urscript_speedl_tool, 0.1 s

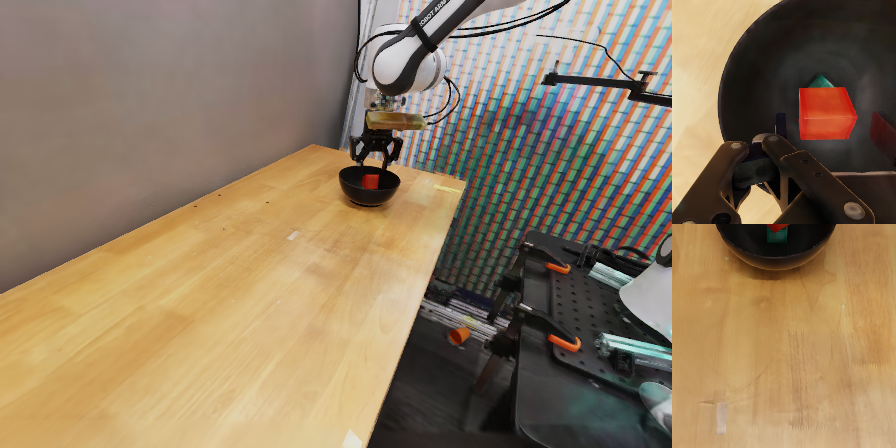R 128 327 826, 2 100 -2, -98 1 -18, 64. Camera 406, 5 52 85, 100 -9 0

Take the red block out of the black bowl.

speedl(in_tool([0.003, -0.001, 0.033, 0.00, 0.00, 0.00]), a=5)
rq_move(67)
